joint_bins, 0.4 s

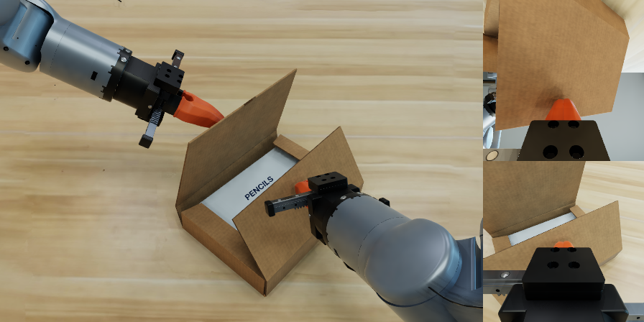R joints 72 113 -43 -24 -43 35, 292 -40 104, 80 28 -52, 33 -94 0, 0. L joints -19 115 -72 18 -57 -122, 350 70 162, -4 -88 -48, 100 -4 -1, 0. Camera -62 19 521, 69 4 -72, 4 -100 -1

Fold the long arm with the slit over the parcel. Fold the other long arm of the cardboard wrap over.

124 142 123 117 131 124 0 124 127 133 120 130 122 0
